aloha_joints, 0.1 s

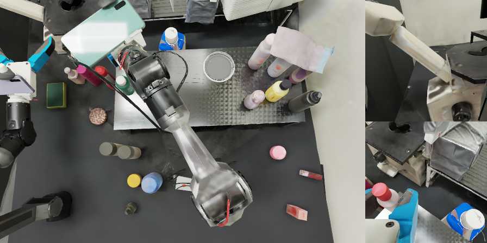R joints 28 90 -94 5 49 130, 450 -32 243, 60 35 -72, 51 -86 0, 41. L joints 1 88 -36 -2 -50 147, 538 275 207, 100 2 -1, 1 -99 -13, 157. Camera 120 -193 855, 15 0 -99, -10 -100 -1
[0.015, 1.541, -0.637, -0.040, -0.873, 2.565, 1.00, 0.488, 1.572, -1.642, 0.090, 0.854, 2.265, 0.26]

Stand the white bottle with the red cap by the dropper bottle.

[0.015, 1.541, -0.637, -0.040, -0.873, 2.565, 1.00, 0.488, 1.569, -1.672, 0.088, 0.879, 2.268, 0.16]
